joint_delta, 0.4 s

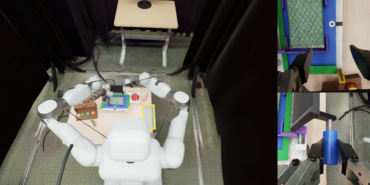R joints 23 71 -73 61 40 -15 -35, 679 87 183, 35 53 -77, 91 1 42, 20. L joints -34 -38 80 -89 -29 32 63, 500 234 165, 2 -16 -99, -100 -6 -1, 56. Camera -104 -27 1366, 51 0 -86, 3 -100 2

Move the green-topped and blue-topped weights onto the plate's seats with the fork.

R513466506578525453487489 L493632521425461456447499
